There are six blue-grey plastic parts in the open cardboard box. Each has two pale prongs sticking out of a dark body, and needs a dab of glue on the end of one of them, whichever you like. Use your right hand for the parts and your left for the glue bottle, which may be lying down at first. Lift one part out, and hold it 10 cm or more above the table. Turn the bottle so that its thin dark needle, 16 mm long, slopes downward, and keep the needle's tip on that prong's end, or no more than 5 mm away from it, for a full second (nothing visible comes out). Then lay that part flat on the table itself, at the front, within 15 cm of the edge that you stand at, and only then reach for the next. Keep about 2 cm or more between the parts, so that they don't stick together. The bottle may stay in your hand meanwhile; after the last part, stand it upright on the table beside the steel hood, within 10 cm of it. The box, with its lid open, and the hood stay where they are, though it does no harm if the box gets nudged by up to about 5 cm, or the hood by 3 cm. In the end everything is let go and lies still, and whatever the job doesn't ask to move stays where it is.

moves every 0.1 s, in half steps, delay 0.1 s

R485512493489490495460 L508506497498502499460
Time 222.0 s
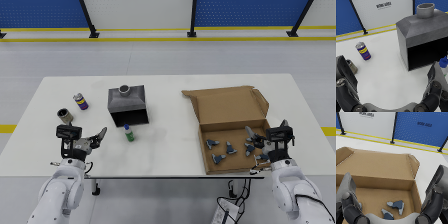C555 R584645341490499600599486509120e595637199 L425643343509505599598517490120e416635200

R468524487476480491460 L513514495499502497460
R463524485472478489460 L521520492497504496464
R461520484475478488466 L527526490495504496483
R461522484475476488478 L527528490495504496493
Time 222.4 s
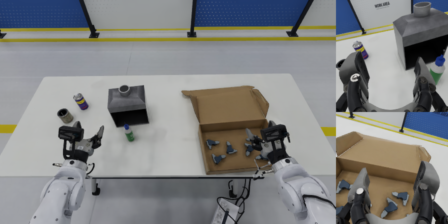C555 R579650339479516596596483524072e600635199 L428645342511506599598515488076e417635200

R461524484472476489489 L529530489495506496500
R463522485472476489500 L531532490495506496500
R463520485475476488500 L532532488495506496500
R465520486475476488500 L535534487495506496500
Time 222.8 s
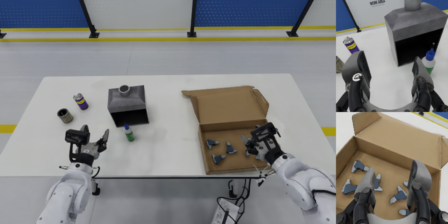C555 R572656335465537586588483544056e606632203 L433650341514508599598512485072e418636199

R462522487473476487500 L534534489495506496500
R464524488473478487500 L534534489495506496500
R467526487474478490500 L534534489495506496500
R468528487474476490500 L534534489496508494500
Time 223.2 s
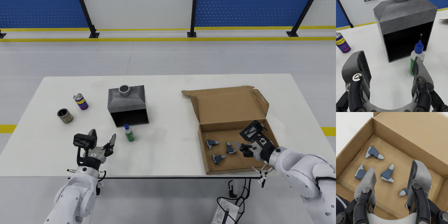C555 R564661331456557570579487561056e610629211 L439655339518509598598509481072e420636199

R470530488473476487500 L534534489496508494500
R471532491473476487500 L532534493494506495500
R471532491475476488500 L533532495494506495500
R477532494476480489500 L529530498496506494500
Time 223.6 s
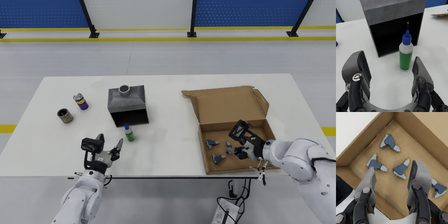C555 R559668328451572548566495575056e611628222 L444662337523512597597505476072e421637199

R478528494477482492500 L525526498498506495500
R483522494483486494500 L522522499497506496500
R491512500491492496500 L513512500
R492510498493494497500 L510510502497502496500
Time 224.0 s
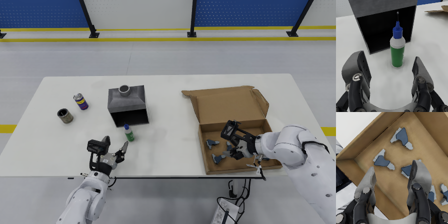C555 R555673327451581532557502582056e609627232 L448666337527513595596502472072e422637201

R493512497491492496500 L511512505
R491514496491492496500 L512512503499504497500
R490512498490492498500 L512512503499504497500
R490512498490492498500e505484527 L509512504496504498500
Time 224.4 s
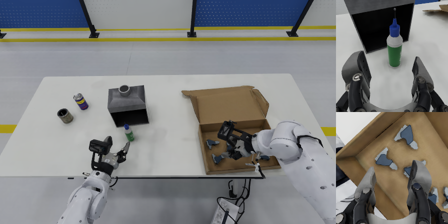C555 R554675326451584525553506585056e608626236 L450668338529513595596500471072e423638202

R492514498491494496500e509480528 L511512505
R498510499495496496500 L507508503
R498504499 L504506500
L504502500
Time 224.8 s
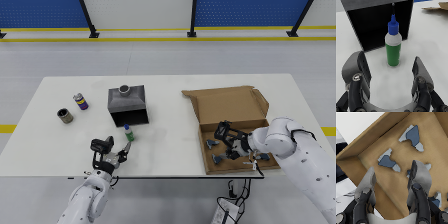C555 R552677326452586519550509586056e608624240 L450670339530514594595499470072e423638203

L505502498
L505502498
L504502500
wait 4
R492512494502488496500
R483524490501478494500
